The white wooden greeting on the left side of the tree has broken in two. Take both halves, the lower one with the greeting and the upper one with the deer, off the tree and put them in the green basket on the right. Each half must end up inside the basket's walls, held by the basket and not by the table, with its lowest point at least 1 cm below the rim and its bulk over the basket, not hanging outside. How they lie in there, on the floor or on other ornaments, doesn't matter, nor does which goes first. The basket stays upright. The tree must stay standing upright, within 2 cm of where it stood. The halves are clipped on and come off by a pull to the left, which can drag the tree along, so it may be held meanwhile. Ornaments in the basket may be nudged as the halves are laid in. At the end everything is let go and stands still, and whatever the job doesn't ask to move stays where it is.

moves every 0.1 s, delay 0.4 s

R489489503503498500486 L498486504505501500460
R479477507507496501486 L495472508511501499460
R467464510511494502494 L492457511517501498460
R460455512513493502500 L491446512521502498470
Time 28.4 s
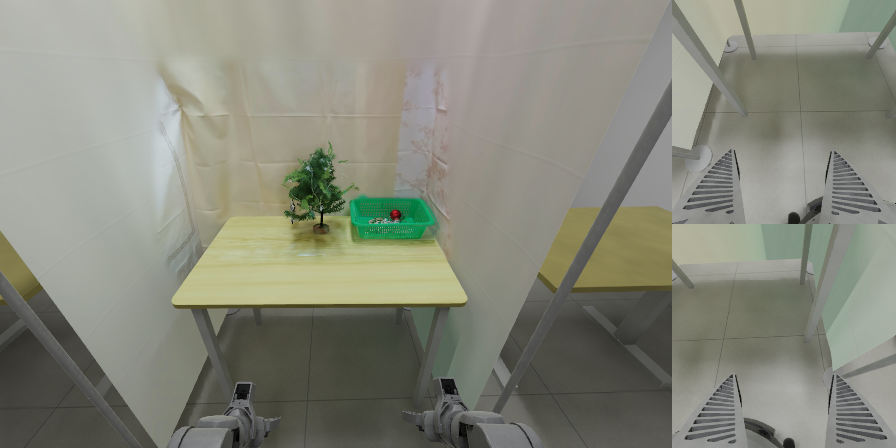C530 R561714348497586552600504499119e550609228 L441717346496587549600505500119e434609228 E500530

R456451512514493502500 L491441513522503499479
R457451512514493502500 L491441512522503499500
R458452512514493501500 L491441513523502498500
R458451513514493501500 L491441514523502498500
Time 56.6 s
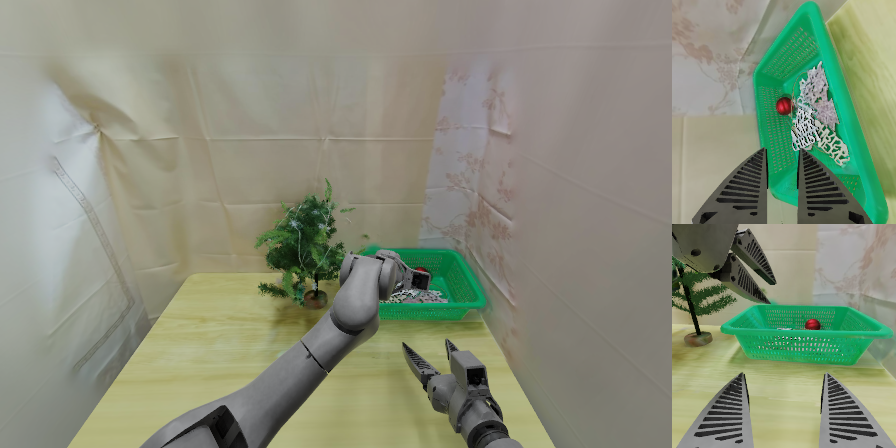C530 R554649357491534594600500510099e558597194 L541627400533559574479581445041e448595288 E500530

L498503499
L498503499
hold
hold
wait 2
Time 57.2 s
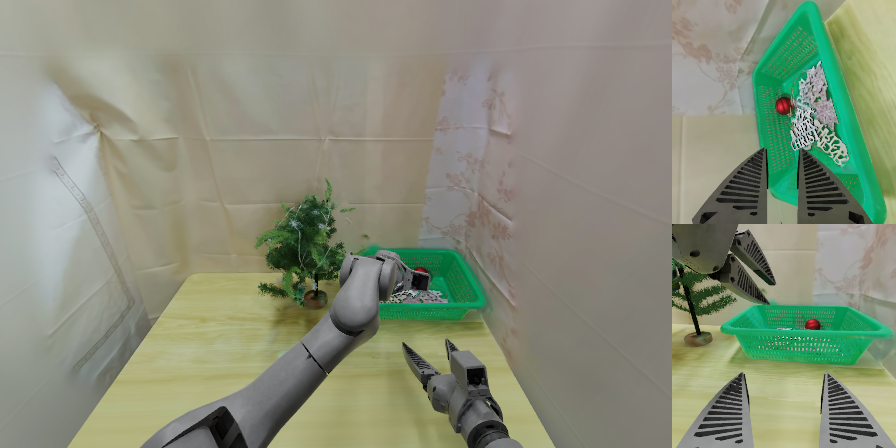C530 R554649357491534594600500510099e558597194 L540627400533559574479581444041e448595287 E500530

hold
hold
hold
hold
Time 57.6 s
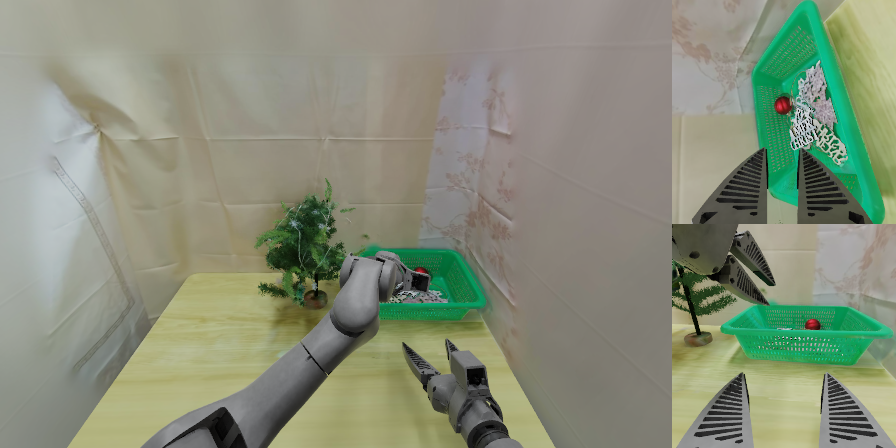C530 R554649357491534594600500510099e558597194 L540628399533559574479581444041e448595287 E500530

hold
hold
hold
hold
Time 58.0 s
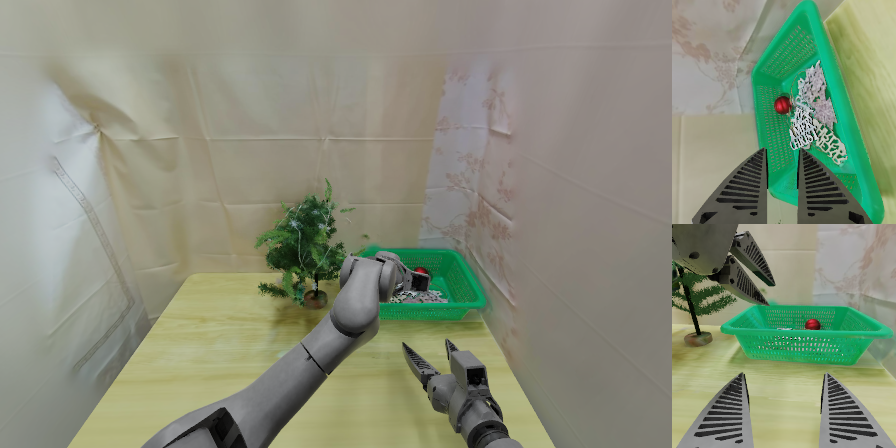C530 R554649357491534594600500510099e558597194 L540628399533559574479581444041e448595287 E500530

hold
hold
hold
hold
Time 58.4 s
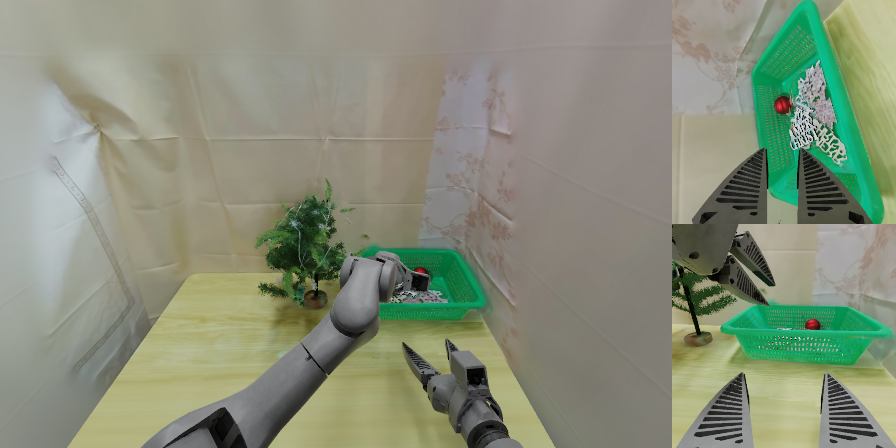C530 R554649357491534594600500510099e558597194 L540628399533559574479581444041e448595287 E500530

done
